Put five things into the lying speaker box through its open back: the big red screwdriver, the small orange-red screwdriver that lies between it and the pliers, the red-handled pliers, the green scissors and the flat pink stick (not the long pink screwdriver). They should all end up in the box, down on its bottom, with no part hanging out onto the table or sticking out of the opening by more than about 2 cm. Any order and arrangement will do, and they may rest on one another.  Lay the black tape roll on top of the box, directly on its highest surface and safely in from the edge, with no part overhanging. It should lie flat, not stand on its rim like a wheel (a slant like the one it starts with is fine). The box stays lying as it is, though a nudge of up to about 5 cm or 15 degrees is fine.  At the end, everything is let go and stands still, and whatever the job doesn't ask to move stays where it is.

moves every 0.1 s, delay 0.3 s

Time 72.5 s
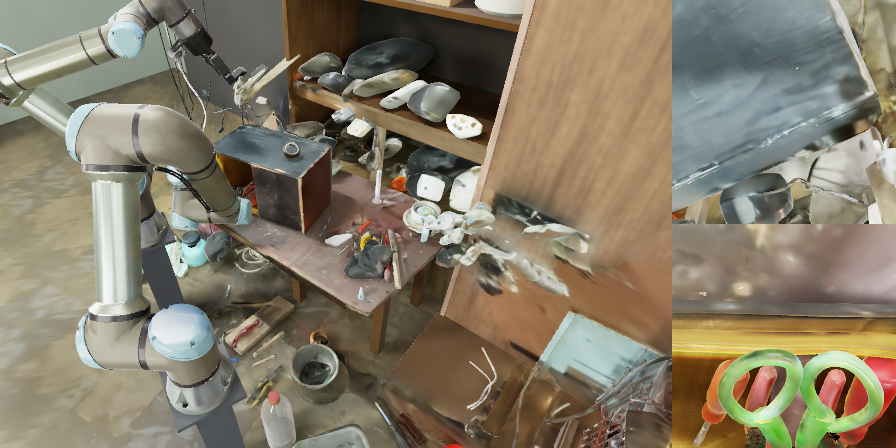C541 R420720549532569564411500545024 L420630572542587526446501584088

R506504512
R506503513
R506503513
R506503513
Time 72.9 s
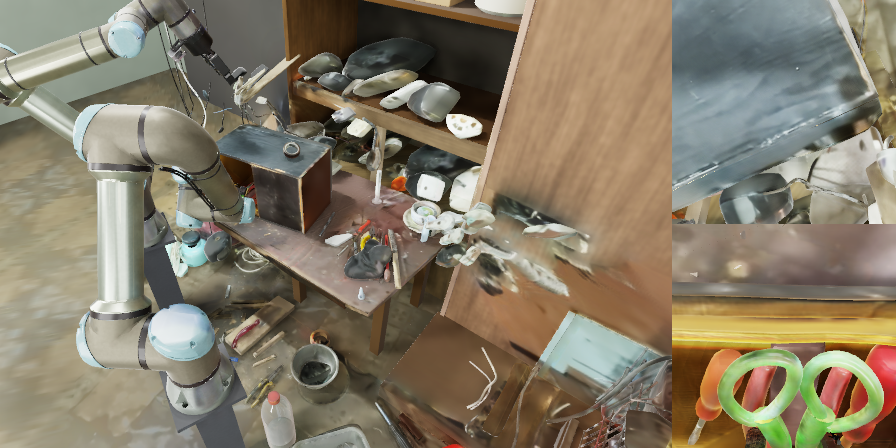C541 R423721553532569565411500545024 L420630572542587526446501584088

R506504512
R506505512
R505506511
R505508510
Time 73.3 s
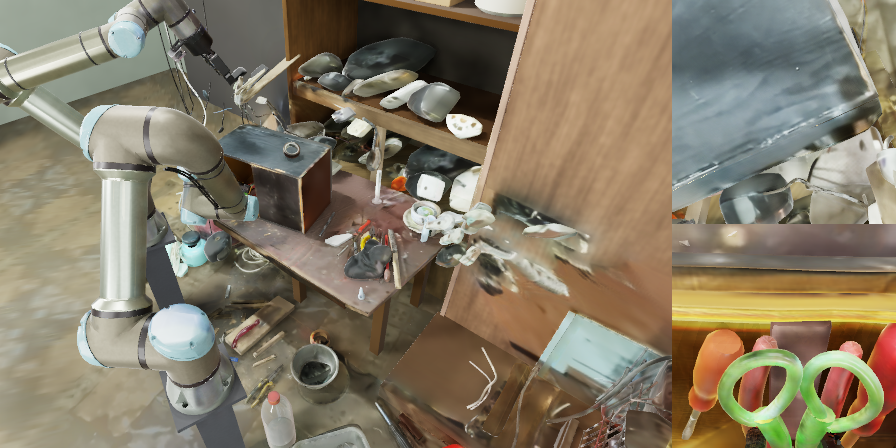C541 R425723557532569565411500545024 L420630572542587526446501584088

R504508509
R503506506500500500514
R502503504500500500511
R501501501500500500511
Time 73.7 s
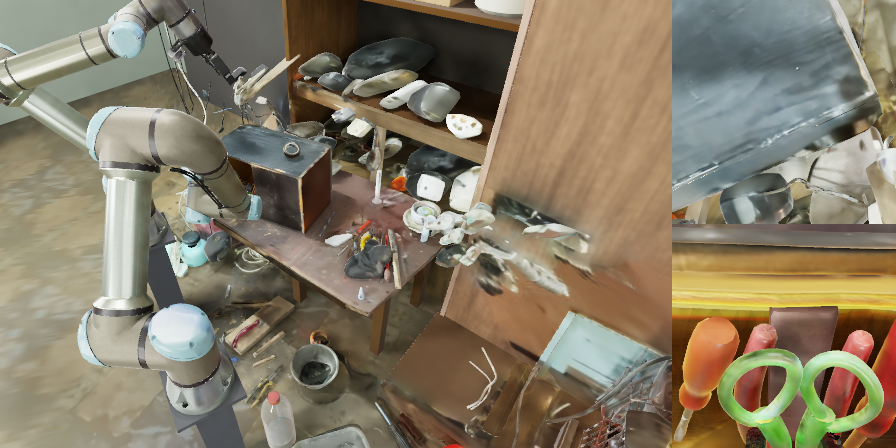C541 R426725561532569564411500545024 L420630572542587526446501584088

R501500501500500500505
R496491492
R492482483
R484470469
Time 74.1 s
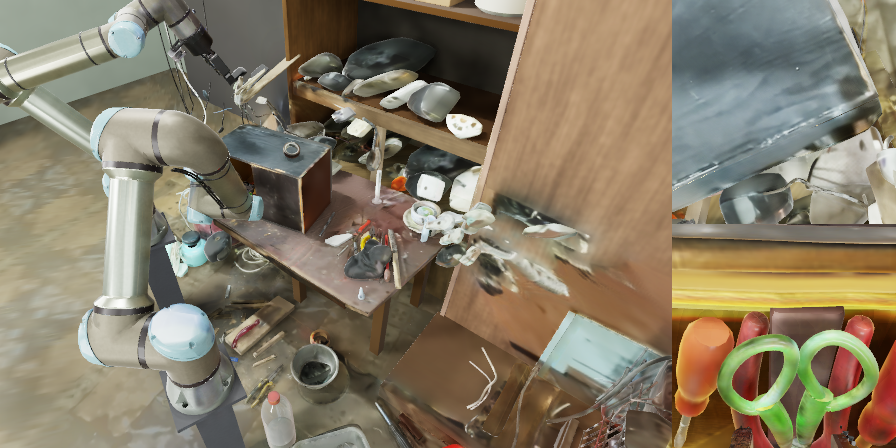C541 R427726562532569564411500545035 L420630572542587526446501584088

R481466462
R478464456
R478465456
R478465456500500500514
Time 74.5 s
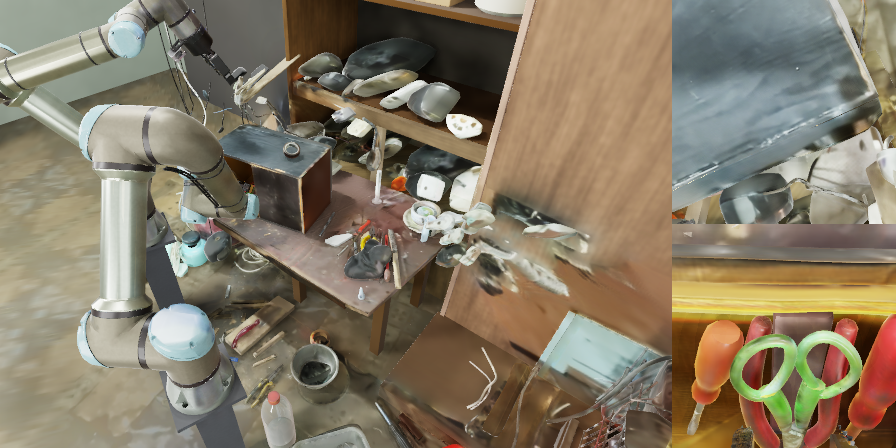C541 R422718553532570564411500545035 L420630572542587526446501584088

R478465456500500500514
R482470462500500500525
R484475468500500500513
R491486483500500500511
